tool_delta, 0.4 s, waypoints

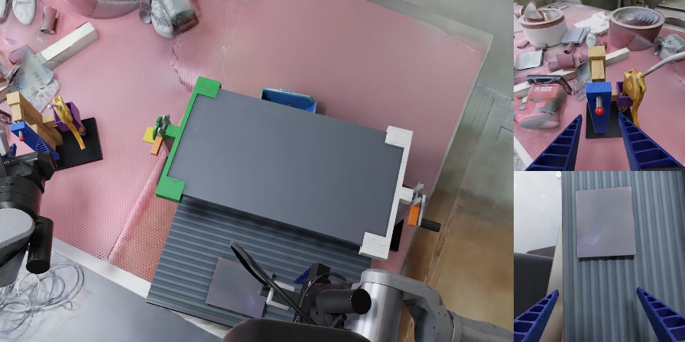R 66 1003 50, -45 89 8, 29 7 96, 103. L -457 903 359, -23 48 85, 96 0 26, 50. Camera 1105, 0 95 32, 100 0 0

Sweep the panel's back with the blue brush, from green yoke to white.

R500500500500500500501 L496500474500499500501
